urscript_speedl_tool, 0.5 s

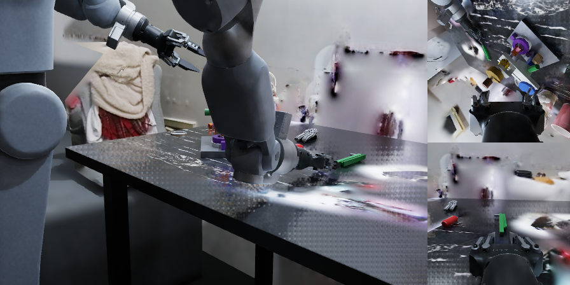R 274 289 1075, 70 26 67, 69 -1 -72, 35. L -35 66 1281, 87 48 2, -35 61 71, 66. Camera 304, 0 22 98, 100 0 0

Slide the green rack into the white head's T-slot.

speedl(in_tool([-0.002, 0.002, 0.023, 0.00, 0.00, 0.00]), a=5) # right
rq_move(168) # right
speedl(in_tool([0.000, 0.000, 0.000, 0.00, 0.00, 0.00]), a=5) # left
rq_move(89) # left
